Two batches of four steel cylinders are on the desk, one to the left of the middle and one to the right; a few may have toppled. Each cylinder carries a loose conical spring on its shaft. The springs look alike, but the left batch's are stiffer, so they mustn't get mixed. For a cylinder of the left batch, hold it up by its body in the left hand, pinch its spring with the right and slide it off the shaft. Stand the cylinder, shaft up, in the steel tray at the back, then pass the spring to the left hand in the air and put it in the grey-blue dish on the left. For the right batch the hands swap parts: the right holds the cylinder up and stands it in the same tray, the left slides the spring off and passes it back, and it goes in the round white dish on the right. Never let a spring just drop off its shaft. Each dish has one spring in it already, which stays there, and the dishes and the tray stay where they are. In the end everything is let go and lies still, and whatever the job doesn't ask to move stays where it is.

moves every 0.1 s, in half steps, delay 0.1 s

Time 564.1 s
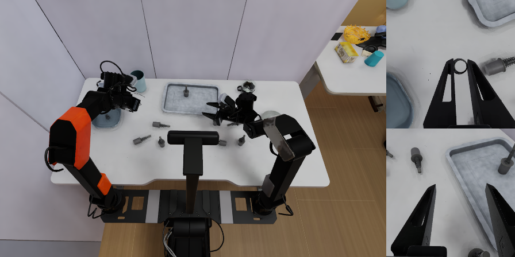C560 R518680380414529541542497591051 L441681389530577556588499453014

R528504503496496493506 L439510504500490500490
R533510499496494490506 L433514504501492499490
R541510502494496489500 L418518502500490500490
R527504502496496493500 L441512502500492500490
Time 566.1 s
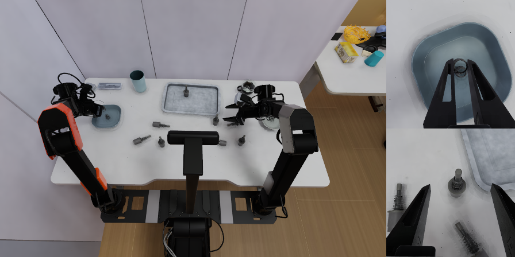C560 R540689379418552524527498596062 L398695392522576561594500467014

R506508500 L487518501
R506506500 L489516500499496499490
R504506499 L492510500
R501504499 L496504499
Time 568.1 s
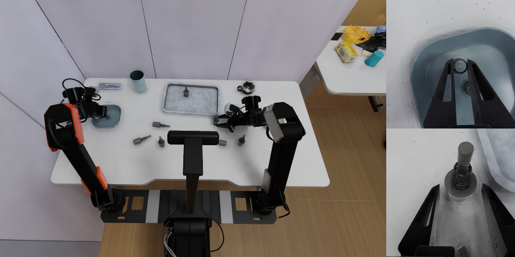C560 R532711382418553523527500596041 L397707396514576563598500479014

R490510501500500500474 L507514501499502499514
R496504501500498500475 L507506501499502499508
R499500501500500500487 L506502500
R499500501500500500490 L506500500
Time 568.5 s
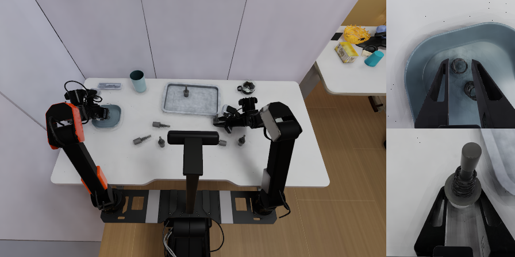C560 R531712382418553523527499596026 L397708397514576563598499479022

R500500500500500500490 L506500500
R500500500500500500490 L506500500
L506500500
R499496501 L504484499
R499492501 L503468497
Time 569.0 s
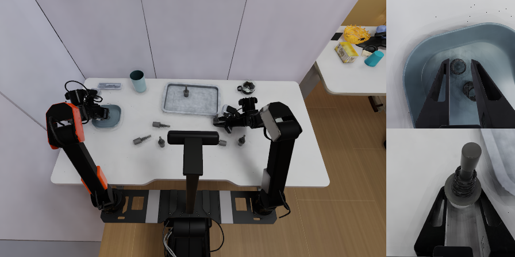C560 R531712382418553523527499596026 L398709396515577562598498478021

R500488500 L524452493506508497500
R500484500 L544438491516514493500
R500484500 L547444488516514493500
R496478504 L552454485516516493500
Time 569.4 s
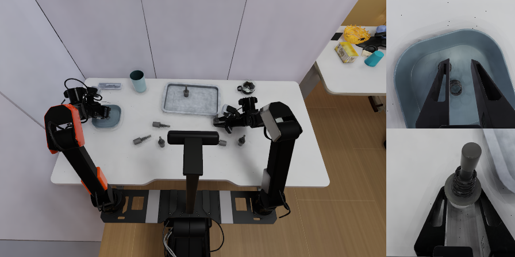C560 R531712381419554522527502596026 L404701394523573564596495472021

R493474504 L562462484517518492500
R490472504 L571464481518520490500
R493480504 L547474488513512493500
R490476504504502501490 L547474488513512493500
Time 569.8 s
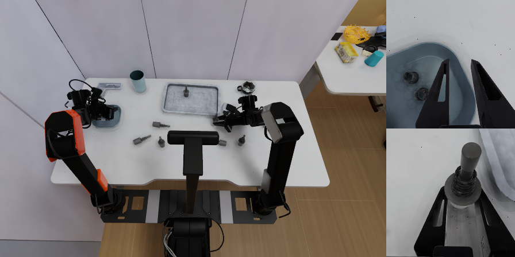C560 R530709381419554522527501596026 L415695392534565568592492461021

R483472503 L560472487516516490500
R476464504506502500490 L574472481517520489500
R483472505 L547478488511512494500
R480472503504502501490 L548478486511512494505
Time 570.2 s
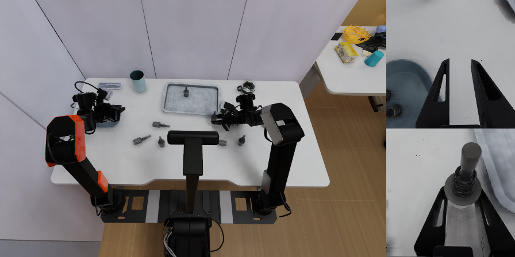C560 R526705382419554524529500596026 L426692389545557569587490452021

R473470504501506501490 L561474485516516490505
R465462504504504501490 L575472480517522489500
R474468505507500501490 L548482486510514493500
R477470505507502501490 L548480486510512493500
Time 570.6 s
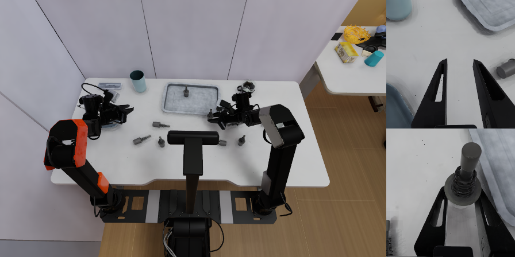C560 R522701382420554526532501595026 L437688387555548568581489442026

R472470505504504501490 L560476484516516490500
R462462504506502503490 L575472480519522487500
R473468504506500503490 L548484486510514493500
R476470504506502503490 L548486486510514493500
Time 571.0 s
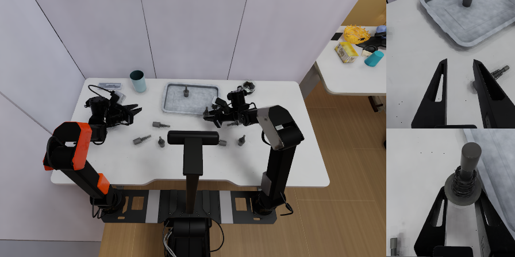C560 R516698382421554528534501594026 L447684384565538566574489434026

R472470505504506501490 L560478484513516490500
R462464504504504501490 L574476478517520489500
R472468503 L550486485510514493500
R475470503 L550490485509514494506
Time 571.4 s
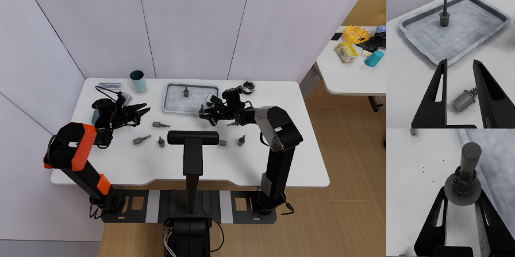C560 R511694382421554530536501593026 L458678382573527562566492426026

R470470504504504501490 L561484485511516492506
R462464504504504501490 L574480481516520487500
R473472501 L547492488509512492500
R475472503506502503490 L550498491507512493500
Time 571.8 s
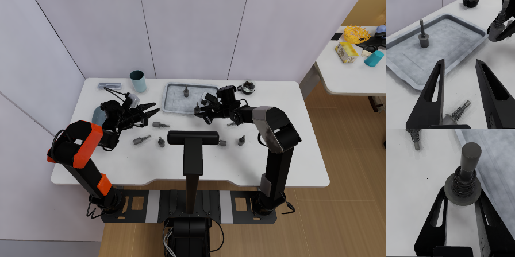C560 R506691382422554532538501592026 L469674379581516556558494418031

R472472505503506503490 L562490492511516492500
R463466502 L572488491513520490500
R472472503 L551498495506514494500
R479476504504502501490 L542502503504510496500
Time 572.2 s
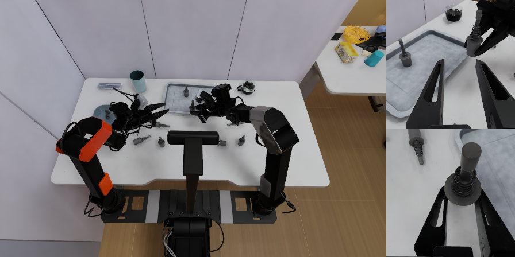C560 R501687383423554534541501591026 L480673377587508549549497413031

R482480504 L540500509506508494500
R482478501 L538500510506508494500
R484478501 L531504509503506497500
R487482504501502501490 L524504507503504497500
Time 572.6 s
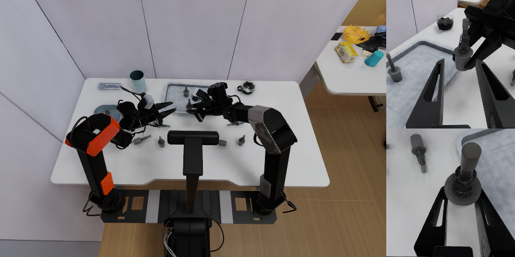C560 R498685383423554535542501591026 L486672378589504545545498411031

R489482503 L520500506
R490484501 L518500507503502500500
R490484501 L517498506504504499500
R491484503 L517498506
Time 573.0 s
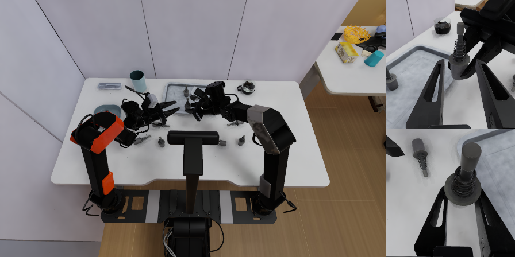C560 R496684383424554535542501591026 L489671379590502543543499410031

R491484503503502503490 L517502506503504497500
R494486503 L511500503
R496488501 L504502501
R497486503 L501502501
